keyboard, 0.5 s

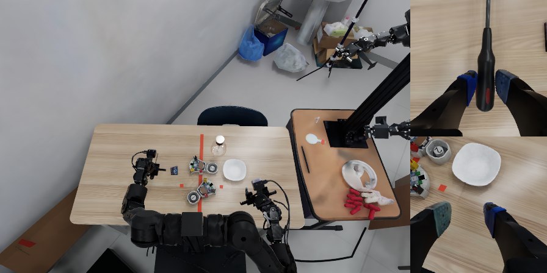R 217 1099 351, -23 65 72, 95 0 31, 33. L -273 1231 485, 2 98 21, 99 1 -11, 20. Camera 1291, 0 87 49, 100 -1 0

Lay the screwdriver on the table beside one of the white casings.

R> x1 L> d27 r23 s14 e2 l2 x20
